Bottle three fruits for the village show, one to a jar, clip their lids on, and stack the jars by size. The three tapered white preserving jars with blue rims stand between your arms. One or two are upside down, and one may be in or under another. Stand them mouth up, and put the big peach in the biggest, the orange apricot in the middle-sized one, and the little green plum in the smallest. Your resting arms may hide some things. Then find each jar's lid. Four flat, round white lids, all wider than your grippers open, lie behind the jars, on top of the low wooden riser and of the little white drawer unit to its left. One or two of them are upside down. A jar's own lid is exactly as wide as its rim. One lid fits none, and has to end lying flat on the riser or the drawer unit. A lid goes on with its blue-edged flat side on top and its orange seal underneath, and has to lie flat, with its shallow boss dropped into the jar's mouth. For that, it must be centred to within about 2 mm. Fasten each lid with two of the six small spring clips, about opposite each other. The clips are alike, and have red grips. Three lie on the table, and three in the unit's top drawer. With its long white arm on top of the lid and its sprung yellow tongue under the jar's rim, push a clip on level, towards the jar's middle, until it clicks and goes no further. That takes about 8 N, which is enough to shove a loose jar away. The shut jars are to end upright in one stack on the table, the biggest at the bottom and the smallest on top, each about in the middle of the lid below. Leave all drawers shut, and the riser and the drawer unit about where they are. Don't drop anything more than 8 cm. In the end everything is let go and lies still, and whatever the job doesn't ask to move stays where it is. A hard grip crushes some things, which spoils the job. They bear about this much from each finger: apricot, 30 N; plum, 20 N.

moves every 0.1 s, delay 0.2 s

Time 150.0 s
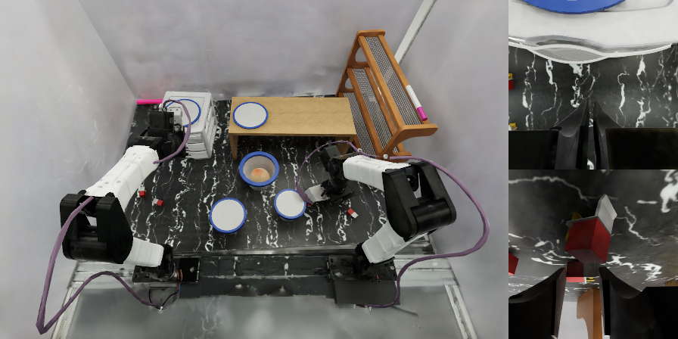C560 R575712344517598504463502593034 L432681375498575566600499503000

R486477522520533525490
R483483527523538529490
R482485531524539532490
R482486529524539534490
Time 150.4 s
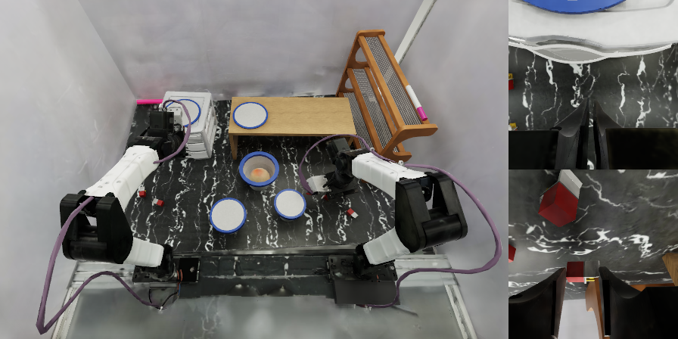C560 R574705348505599514482487598034 L432681375498575566600499503000

R482485530523537536490
R481482532524536538490
R481479535524534540490
R481477537524532541490
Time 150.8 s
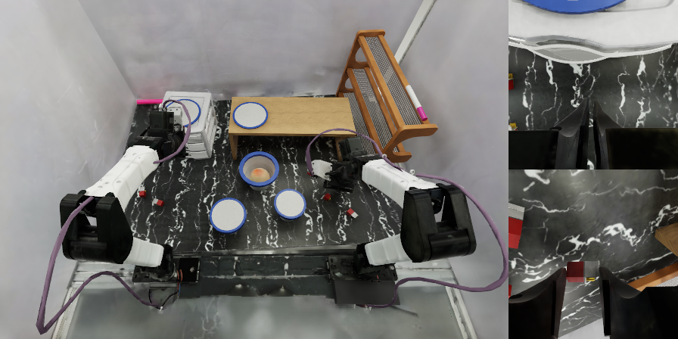C560 R572705353488593534524470592034 L432681375498575566600499503000

R481473538525529543490
R481469540526526544490
R481464541527523545490
R483459543529521545490
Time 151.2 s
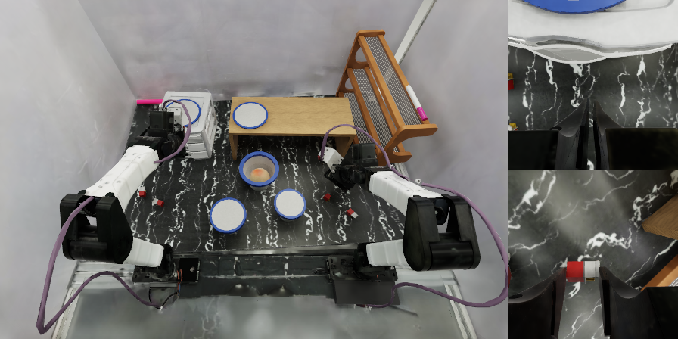C560 R570705358474580554562470573034 L432681375498575566600499503000

R486464540528517540490
R490472534525513535490
R492488525518508526490
R493496519513505519490
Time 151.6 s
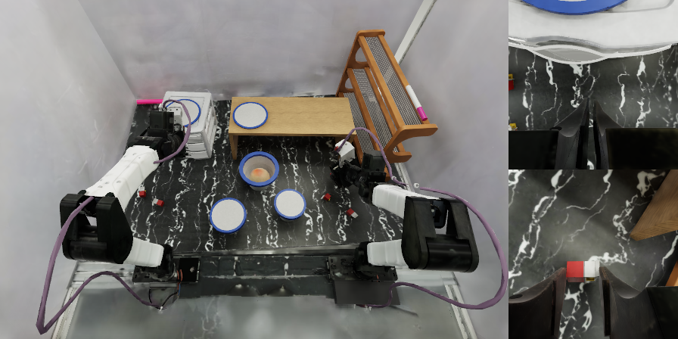C560 R568703364465557574585486551034 L432681375498575567600499503000

R493495516511502512490
R494493515509501508490
R495494510506500505490
R496496507504500504490
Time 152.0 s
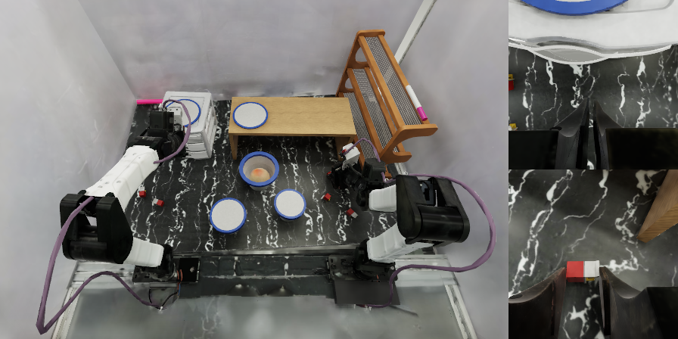C560 R567708366462547580590498544034 L432681375498574567600499503000

R497496504503500503490
R497496503502500503490
R497496503
R497496503
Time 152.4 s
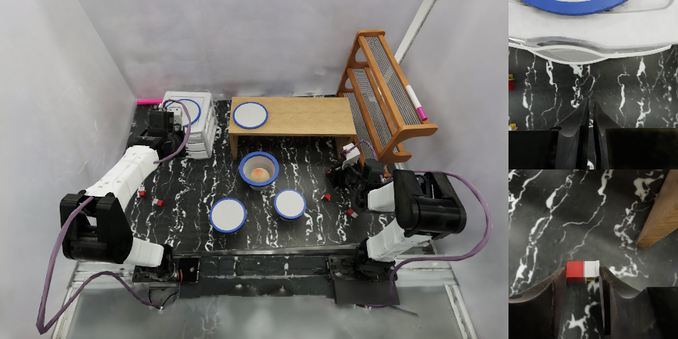C560 R567708368461544581590498544034 L432681375498574567600499503000

R497496503
R497496503
R497496503
R498497503
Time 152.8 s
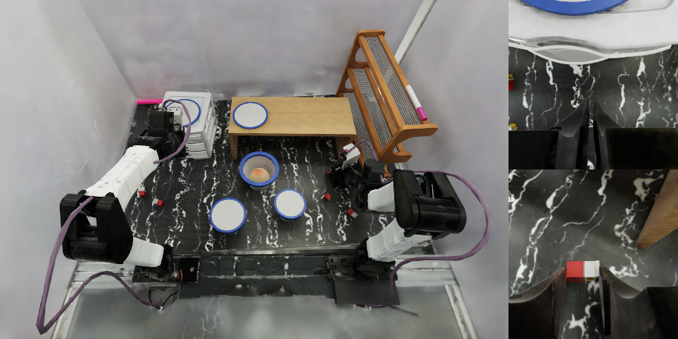C560 R567708368461543581590498544034 L432681375498574567600499503000

R498497502
R498497502
R499497502
R500497502
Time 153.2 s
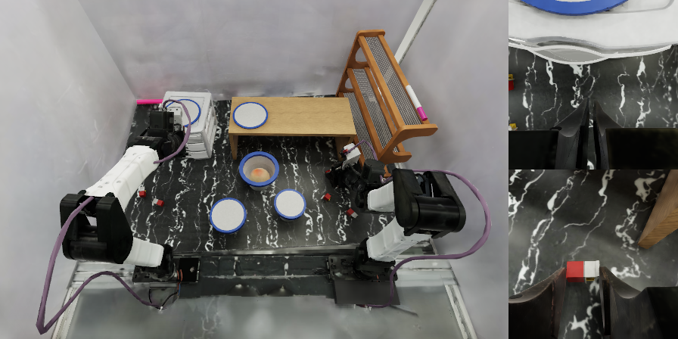C560 R567708368461543581590500543034 L432681375498574567600499503000

R500497502
R500497502
R500497502
R500497502
R501497502
R501497502
R501497502
R500497502
R501497502
R501497502
R501497502
R500497502
R500497502
R500498501501500499522 L499492495498500500540
R501499500500500500522 L499485491495500500540
R501500500500500500521 L499461493496500500540
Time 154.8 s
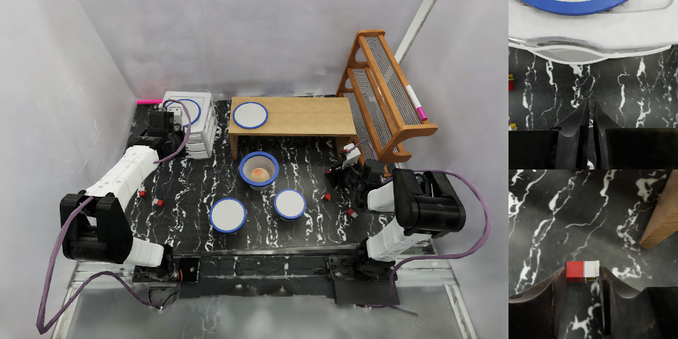C560 R566708368460543581590501544034 L432681375498574567600499503003

L500442495498500500540
L500443510500503500540
R500501499 L499455523500505500533
R501499492497499500500 L497484542497508501511
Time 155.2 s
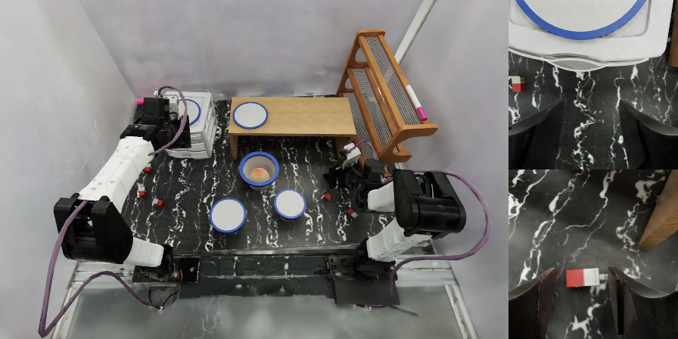C560 R566707368460542581590500544055 L432666378498572569600499503066

R501497486495499500500 L496507556495510502505
R504495476491499500500 L493517564495510502500
R507497467486499499500 L493514566497509501500
R508510449475497494491 L495505554500508500500
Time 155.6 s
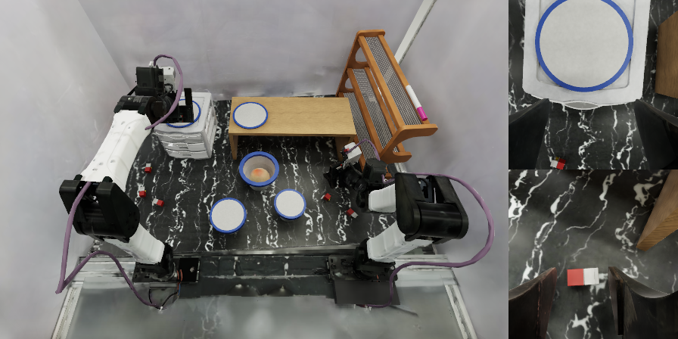C560 R567704367460541582590500544055 L432656394501569573600499500088

R508522434466495490491 L495500541501507500500
R510525426458494485493 L497501518500506500500
R515527420453496481500 L498501505498505500500
R521524419450497475500 L499504497497504500500
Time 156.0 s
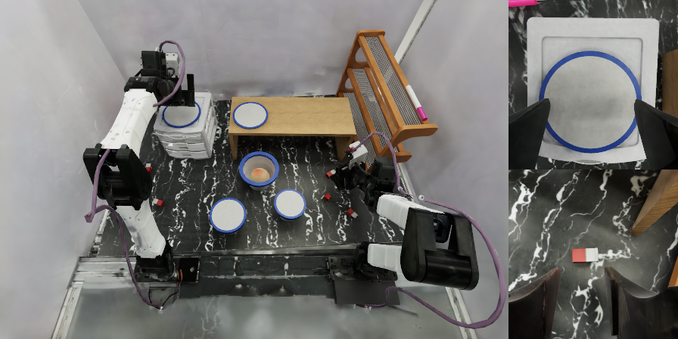C560 R569699359461551577589498546046 L430658413503567574600500496088

R524520418448498471500 L499504496497503500500
R522516422449496470500 L499506496497503500500
R521512426451494470500 L498507496497503500500
R516517437452494472500 L498506496497503500500
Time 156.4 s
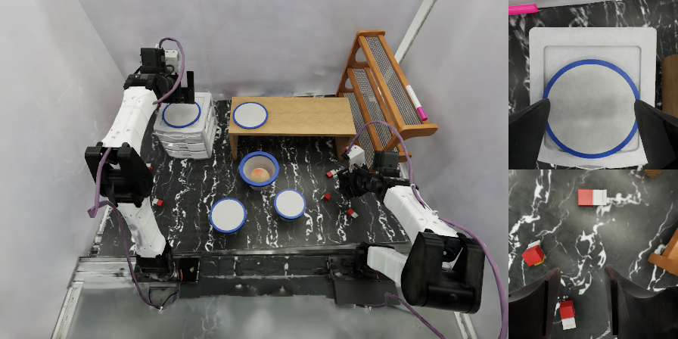C560 R574699347472577557587496548046 L430657414504567574600500495088

R512519447453494474500 L498506497498502500500
R508519461460495479500 L500505498
R507516472468496483500 L501503499
R508509477479499487500 L501503499
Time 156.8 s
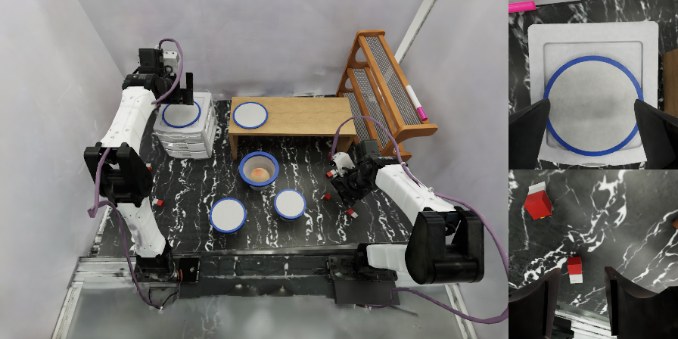C560 R575702335491598518581496559046 L429657414506568573600500492088

R507504480486500491500 L501504499
R507501480489501493500 L501504499
R507501481490501495500 L501503499
R506501482491501495500 L501503499
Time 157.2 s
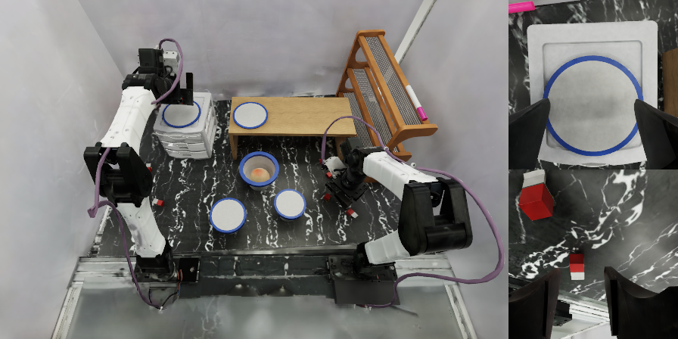C560 R575705333499600504579498562046 L430658414506568573600500492088

R506501482491501495500
R505501484492501496500
R503501487493501497500 L500498501
R502501492496500498500 L501497501
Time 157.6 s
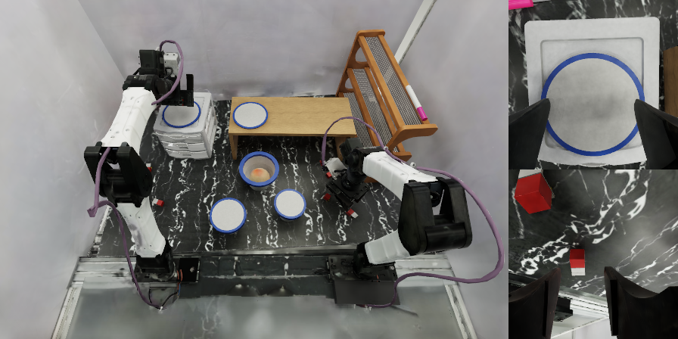C560 R576705331502600500579498561046 L430659413506569572600500492088

R500500496 L501497501
L500497501
L500497501
L500497501
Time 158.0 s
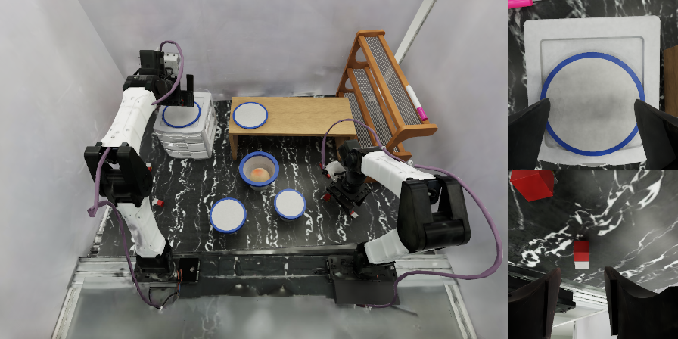C560 R577705328504600495579500561046 L430659413506569572600500492088

L500497501
L500497501
L500497501
L500497501
L500497501
L499497501
L499498501
L499498501
L500498501
L500498500
L500498500
L499498501
R500502501 L500501505
R499503502501501501500 L501503510499500500500
R499508503 L502507524
R500512502502501501500 L503511536
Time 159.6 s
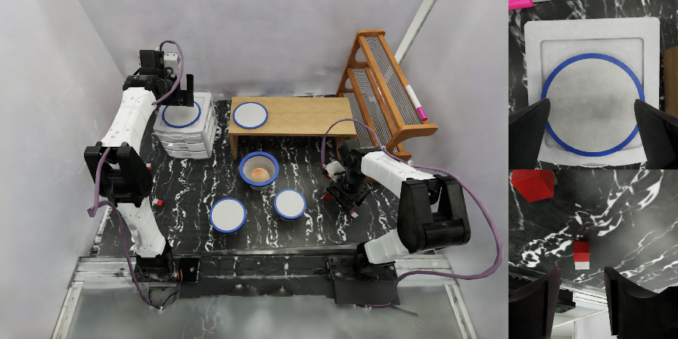C560 R577705329504600496579499561046 L430659413506569572600500492088

R500517500 L502522535497500500500
R500520496 L502530528495500500500
R501520495497501501500 L502532514495500500500
R501519494496501500500 L502527508497500500500
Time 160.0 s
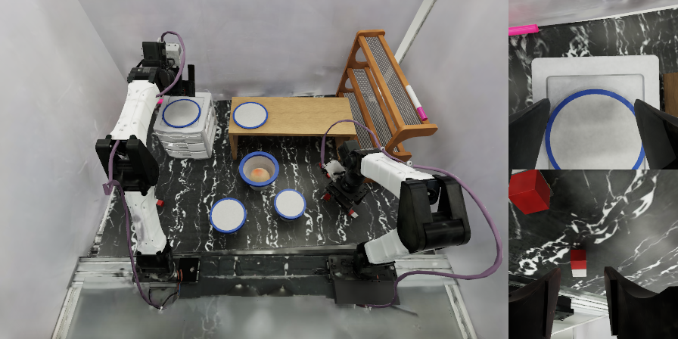C560 R577707330504600499579498561046 L430659425506565576600500492088

R501517493496501500500 L501522501497500500500
R501514492496501500500 L502521499
R501510493496501500500 L501517498
R501508493496501500500 L501512498
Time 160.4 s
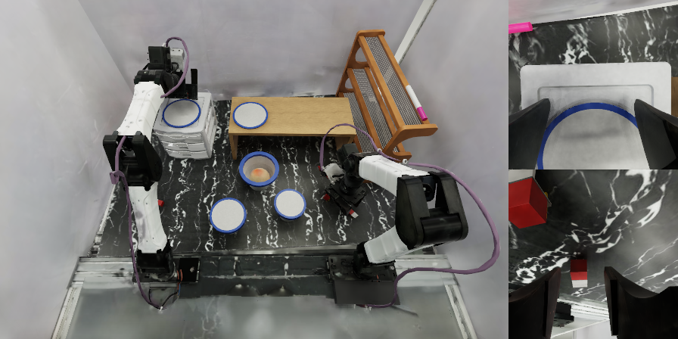C560 R577710330504600499579498561046 L430665428506567574600500491088

R501508493496501500500 L501504499
R501507493496501500500 L501504498
R501507493496501500500 L501504498
R501506493496501500500 L501504498
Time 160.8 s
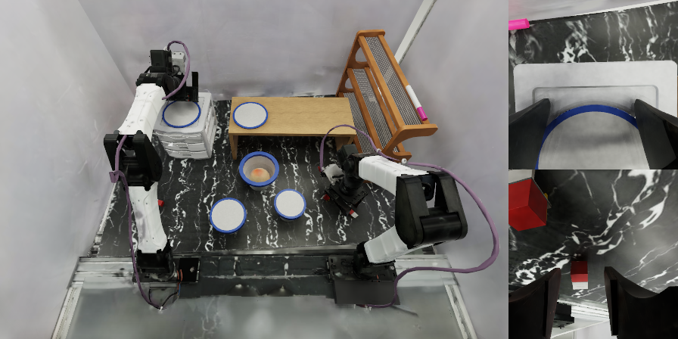C560 R577711330504600498579498561046 L430668428506568573600500491088

R501504495498501500460 L501503497
R501501497499501501460 L501503496
R500500499500501501465 L501503496
R500500500500500500483 L501503496
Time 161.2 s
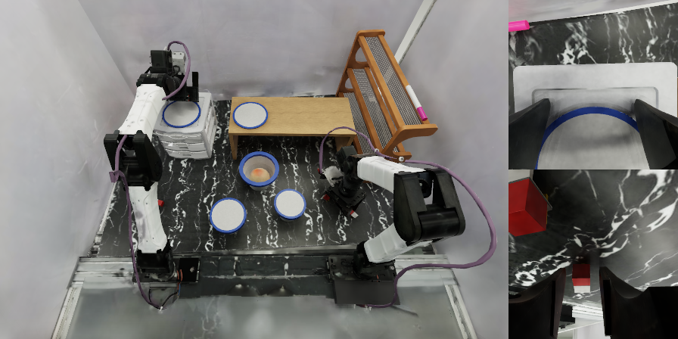C560 R577713328504600495579499561026 L430668429506567574600500491088

R500500500500500500483 L501503496
R500499500500501500483 L501503496
L501503496
L501503496
L500503496
L500503497
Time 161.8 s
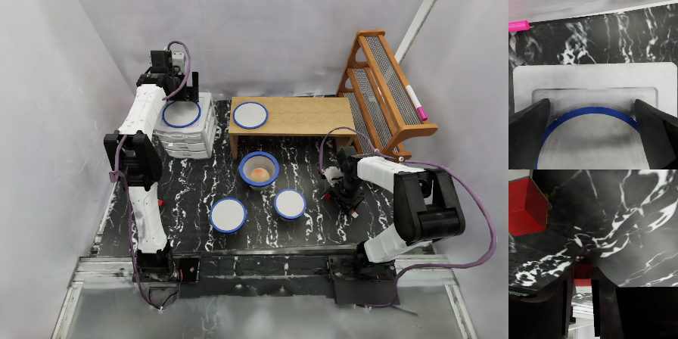C560 R577713328504600495579499561018 L430668429506567574600500492088

L500503497
L500503497
R501491496498500500490 L499503497
R501484492497500500490 L499503498
R501475496498497500490 L499503498
R500466506502494501490 L499502499
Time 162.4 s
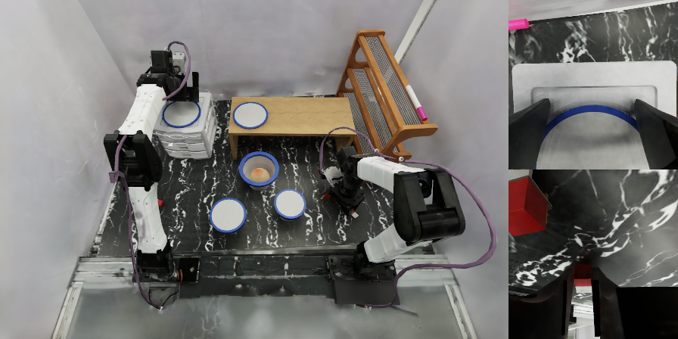C560 R577713327505600494580500560018 L430668428506567574600500492088

R502469515504480501490 L499502499
R504476517503466502490 L499502499
R505487516502453501490 L499502499
R505493518501445500490 L499502499
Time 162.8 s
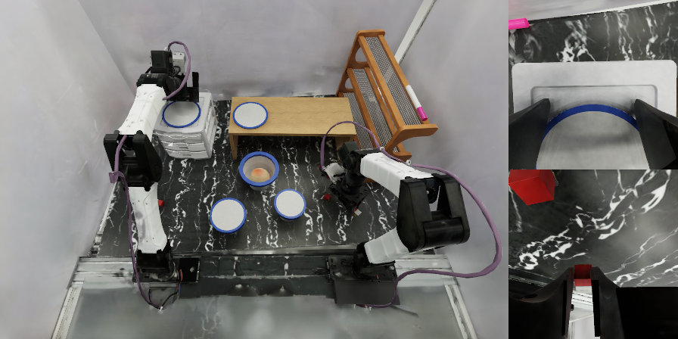C560 R577706329504600495576500565018 L430668428506568573600500492088

R504495522503442500490 L499502499
R503497524503440499490 L500502499
R502498524503440499490 L500502499
R502500522503439498490 L500502500
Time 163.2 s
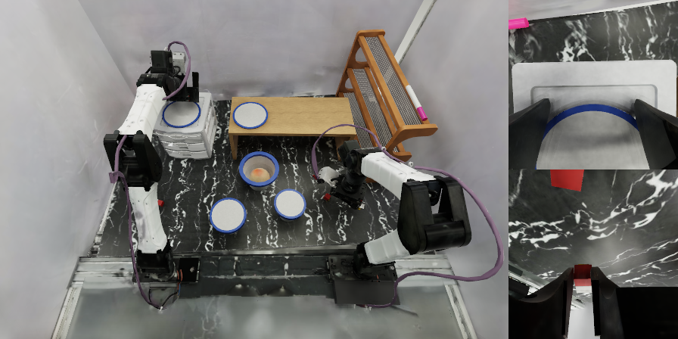C560 R579705332504600497541501591018 L430668428506568573600500492088

R503501520503445498490
R503501519504450497490
R503505518505462497490
R503509517506472497490
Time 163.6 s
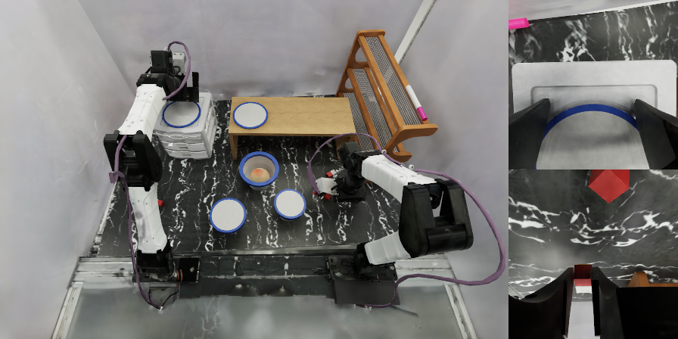C560 R580706336504600499492501600018 L430668428506568573600500492088

R504513511504482497490
R504515507502489497490
R504512505501493498490
R503510502500495498490
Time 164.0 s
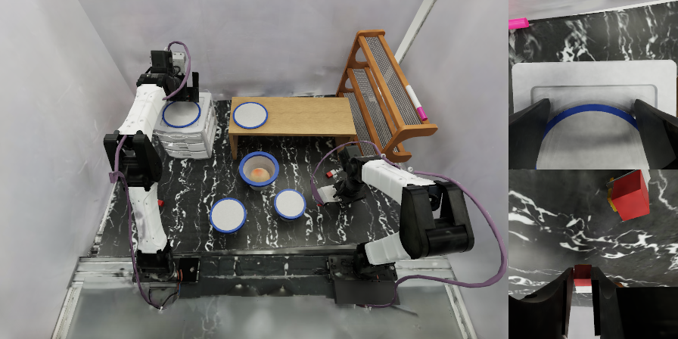C560 R580709339504600503467499594018 L430668428506568573600500492088

R503506502500496498490
R503503502501497498490
R503502502500497498490
R503502502500497498490
